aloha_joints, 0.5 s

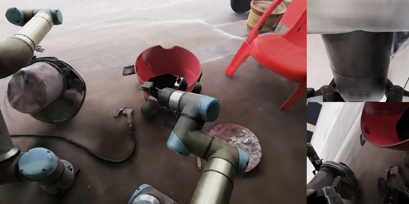R joints 81 -116 134 -130 -31 187, 387 3 344, 33 81 -48, 12 -54 -83, 66. L joints 115 -58 69 -59 -67 -77, 367 734 217, -73 8 -68, -68 -11 72, 73. Camera -73 -208 975, 55 21 -81, 36 -93 0
[2.008, -1.011, 1.202, -1.024, -1.174, -1.349, 0.84, 1.406, -2.016, 2.343, -2.277, -0.539, 3.263, 0.75]

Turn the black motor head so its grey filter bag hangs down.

[1.981, -1.004, 1.194, -1.057, -1.116, -1.283, 0.38, 1.509, -1.950, 2.347, -2.505, -0.579, 3.440, 0.75]
